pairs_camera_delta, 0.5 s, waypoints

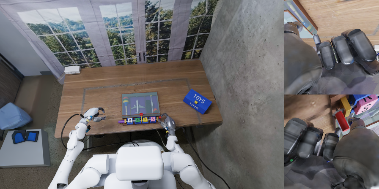R 154 201 1378, -57 -9 82, -66 65 -39, 27, tips -44 -149 241, -41 -183 241, -15 -141 140, 8 -146 132, 23 -149 128. L -297 159 1254, 39 33 86, -35 -81 47, 32, tips -63 140 232, -62 178 231, -27 144 136, -6 144 133, 13 147 129. Camera 1353, 0 -51 -86

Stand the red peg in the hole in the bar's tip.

R: position x=+51 y=-31 z=-77 rotation rx=+0.0 ry=+0.0 rz=+0.0 grip=+3 | L: position x=+0 y=+0 z=+0 rotation rx=+0.1 ry=-0.1 rz=-0.1 grip=+2 thumb thumb_x=+0 thumb_y=+1 thumb_z=+0 index index_x=+0 index_y=-1 index_z=+0 ring ring_x=+0 ring_y=+0 ring_z=+0 little little_x=+0 little_y=+0 little_z=+0
